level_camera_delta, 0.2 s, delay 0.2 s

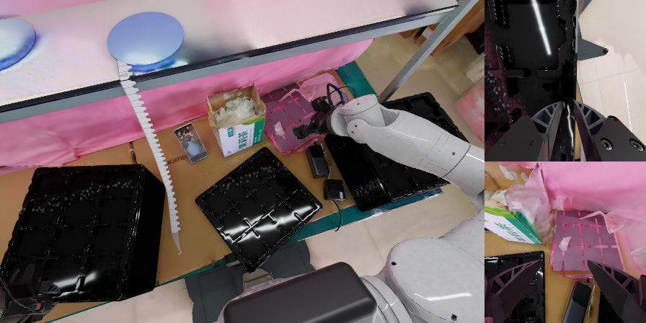R 221 677 424, -31 83 47, 84 1 55, 80. L -467 648 -90, 2 100 -1, 3 -1 -100, 25. Camera 872, 0 92 39, 100 0 0

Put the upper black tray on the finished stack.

L499500500500500500517
